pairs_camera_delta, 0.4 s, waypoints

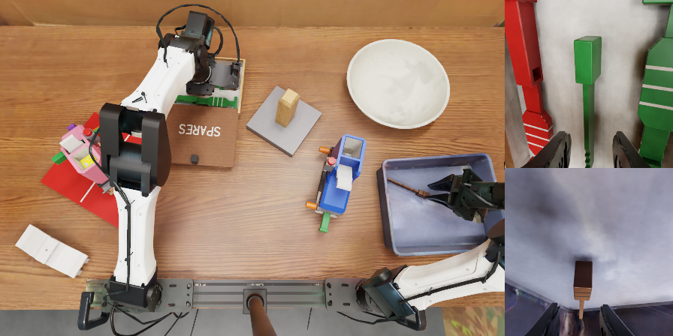R 444 61 793, -46 3 89, -43 87 -25, 27. L -125 -231 876, 3 -1 100, -6 100 1, 24. Camera 816, 1 -30 -95

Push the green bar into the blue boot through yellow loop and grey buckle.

R: position x=+12 y=-15 z=-31 rotation rx=+1.6 ry=+1.9 rz=-0.4 grip=+1 | L: position x=+2 y=-1 z=+19 rotation rx=+0.5 ry=+0.0 rz=+0.0 grip=-1
